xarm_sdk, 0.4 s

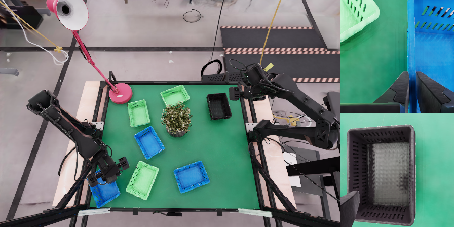R 160 -325 191, 31 23 -92, 10 -97 -21, 78. L -236 290 88, -51 -9 -85, -51 83 22, 5. Camera -251 7 922, 40 2 -92, 1 -100 -1
right.set_servo_cartesian([159.9, -325.4, 190.5, -167.1, -18.9, 1.9])
right.set_gripper_position(841)
left.set_servo_cartesian([-236.2, 289.6, 87.8, 165.5, -28.4, -141.2])
left.set_gripper_position(58)

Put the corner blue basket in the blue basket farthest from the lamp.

right.set_servo_cartesian([159.9, -325.3, 190.6, -167.1, -18.9, 1.8])
right.set_gripper_position(850)
left.set_servo_cartesian([-237.9, 282.7, 112.1, 165.6, -28.5, -141.0])
left.set_gripper_position(0)
